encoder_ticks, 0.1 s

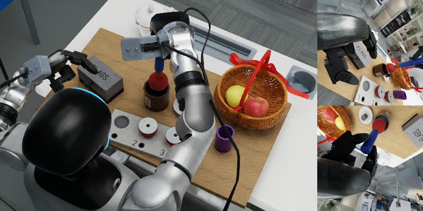R joints -90 -17 57 47 -13 3 31, 396 45 266, 4 -2 -100, 61 79 1, 21, tips 13 73 133, 9 98 126, -39 46 65. L joints -1 45 7 6 -16 -7 -25, 281 200 183, 4 -88 -47, -97 8 -24, 66, tips -5 -45 125, 0 -124 127, -41 -44 58. Camera -313 -317 1216, 50 26 -83, 46 -89 0
1026,1853,2700,2588,1901,2077,2398,21,13,73,133,9,98,126,-39,46,65,2034,2555,2133,2117,1869,1967,1763,66,-5,-45,125,0,-124,127,-41,-44,58

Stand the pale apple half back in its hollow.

1153,1707,2583,2365,2004,2209,2368,0,13,73,133,9,99,126,-39,46,65,2033,2554,2131,2115,1870,1970,1764,72,-4,-45,125,0,-123,127,-41,-44,58
